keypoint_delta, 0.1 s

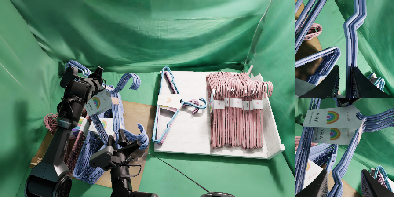R -162 633 258, -22 17 96, 85 -44 28, 39. L -254 589 466, -14 69 71, 53 -56 64, 14. Camera 910, -7 84 54, 100 8 0

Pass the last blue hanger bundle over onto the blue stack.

R535475502510507501504522497 L502499493500513487512495507
